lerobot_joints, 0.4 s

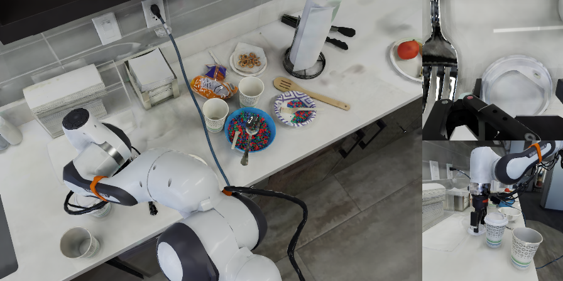R joints 6 51 39 -84 -34 122 29, 570 420 17, -4 0 -100, -41 91 1, 86. Camera 169 91 1052, 45 0 -89, -1 -100 0
{"j1.pos": 6.4, "j2.pos": 51.1, "j3.pos": 39.0, "j4.pos": -83.9, "j5.pos": -34.3, "j6.pos": 122.1, "j7.pos": 28.7, "grip.pos": 98}

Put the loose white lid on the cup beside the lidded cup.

{"j1.pos": 8.0, "j2.pos": 52.6, "j3.pos": 37.5, "j4.pos": -82.2, "j5.pos": -35.7, "j6.pos": 123.6, "j7.pos": 28.7, "grip.pos": 98}
